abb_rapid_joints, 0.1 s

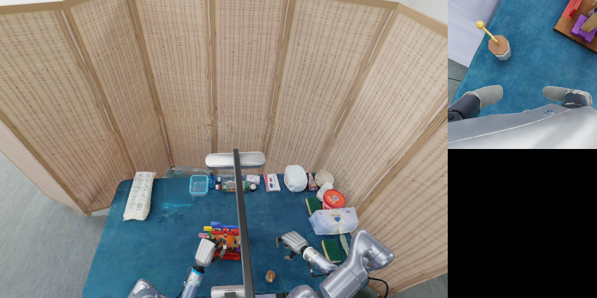R joints 41 -51 -22 -115 -82 64 -5, 284 -268 142, -19 44 -88, 91 42 1, 49, tips -14 93 126, -23 138 135, -28 81 85, -45 83 78, -63 85 72. L joints -31 -119 5 -74 95 103 18, 303 3 193, 29 -90 -32, 66 -5 75, 13, tips -6 95 114, 14 113 144, 16 84 79, 34 90 74, 51 88 66. Camera -97 30 1247, 69 -3 -72, -4 -100 0
T_ROB_R: MoveAbsJ [41.3,-50.5,-21.8,-115.4,-81.6,63.6,-5.5], vmax, fine, tool0;
T_ROB_R: g_MoveTo 48.5;
T_ROB_R: Set_thumb [-13.7,92.7,126.2];
T_ROB_R: Set_index [-23.2,137.8,135.0];
T_ROB_R: Set_middle [-28.2,81.5,85.3];
T_ROB_R: Set_ring [-45.1,82.5,77.8];
T_ROB_R: Set_little [-63.1,85.3,72.5];
T_ROB_L: MoveAbsJ [-31.3,-119.3,4.5,-74.3,94.6,103.0,18.1], vmax, fine, tool0;
T_ROB_L: g_MoveTo 13.0;
T_ROB_L: Set_thumb [-6.0,94.8,114.1];
T_ROB_L: Set_index [14.4,113.4,143.7];
T_ROB_L: Set_middle [16.3,84.2,79.4];
T_ROB_L: Set_ring [34.2,89.6,73.7];
T_ROB_L: Set_little [51.5,87.6,66.3];

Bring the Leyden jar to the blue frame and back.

T_ROB_R: MoveAbsJ [37.3,-56.9,-22.4,-110.6,-85.2,65.6,-1.9], vmax, fine, tool0;
T_ROB_R: g_MoveTo 57.0;
T_ROB_R: Set_little [-63.2,85.3,72.5];
T_ROB_L: MoveAbsJ [-31.3,-119.3,4.5,-74.3,94.6,103.0,18.2], vmax, fine, tool0;
T_ROB_L: g_MoveTo 0.0;
T_ROB_L: Set_thumb [-5.9,94.7,114.3];
T_ROB_L: Set_index [14.4,113.3,143.7];
